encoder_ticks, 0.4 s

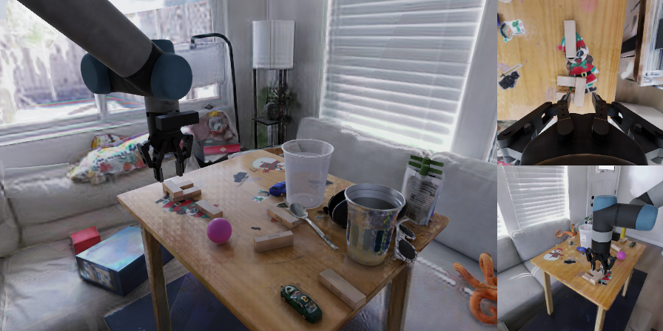R joints -173 -73 114 -130 -90 101, 495 197 68, -2 0 -100, -100 6 2, 45. Camera 126 -455 388, 65 66 -39, 71 -71 -2
81,1215,3343,572,1025,3194,45

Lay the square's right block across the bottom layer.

84,1209,3337,576,1021,3184,45
